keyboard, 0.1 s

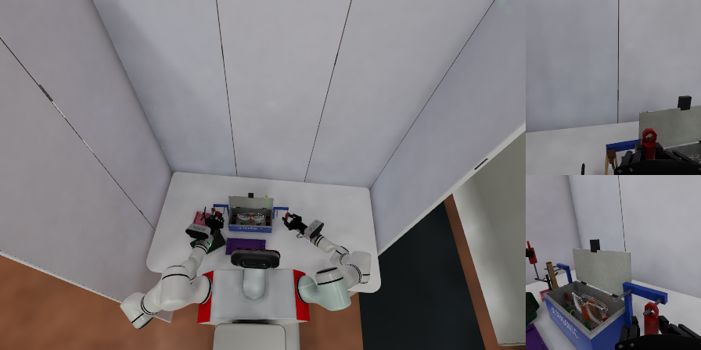R 139 1344 607, -67 27 69, 73 10 67, 31. L -196 1256 576, 24 34 91, 97 0 -25, 18. Camera 1447, 1 84 54, 100 -1 0

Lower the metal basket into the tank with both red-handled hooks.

L> x18
